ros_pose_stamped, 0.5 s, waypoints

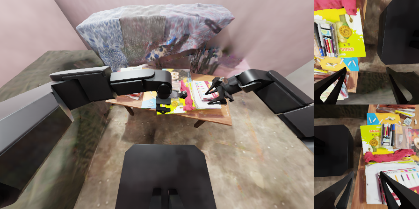R 497 -239 167, 3 58 -81, 100 -6 0, 63. L 466 10 157, 0 0 -100, -100 5 0, 99. Base. Camera 217 23 572, 51 4 -86, 2 -100 -4
right_pose: {position: {x: 0.4972, y: -0.2385, z: 0.1675}, orientation: {x: -0.692, y: -0.654, z: -0.222, w: 0.209}}
right_gripper: {position: 0.0630}
left_pose: {position: {x: 0.4659, y: 0.0095, z: 0.1571}, orientation: {x: -0.691, y: 0.723, z: -0.002, w: 0.000}}
left_gripper: {position: 0.0994}
base: {forward: 0.0000, left: 0.0000, turn_left: 0.000}

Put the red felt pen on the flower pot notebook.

right_pose: {position: {x: 0.4972, y: -0.2385, z: 0.1675}, orientation: {x: -0.690, y: -0.654, z: -0.225, w: 0.211}}
right_gripper: {position: 0.0627}
left_pose: {position: {x: 0.4657, y: 0.0098, z: 0.1571}, orientation: {x: -0.691, y: 0.723, z: -0.009, w: 0.001}}
base: {forward: 0.0228, left: -0.0090, turn_left: 0.000}
